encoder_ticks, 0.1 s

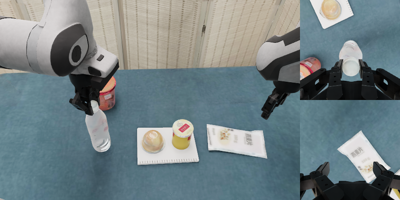R joints 22 -6 -37 -146 -6 140 81, 435 -362 173, 0 0 -100, -69 72 -1, 85. L joints -17 -25 8 -154 4 129 53, 376 194 237, 0 0 -100, -94 34 0, 30. Camera -88 13 767, 68 2 -73, 3 -100 0
2297,1974,1627,389,1976,3646,2975,85,1855,1765,2140,298,2098,3516,2648,30

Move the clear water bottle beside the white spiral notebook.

2297,1974,1627,389,1976,3646,2975,85,1840,1775,2126,301,2085,3524,2629,0
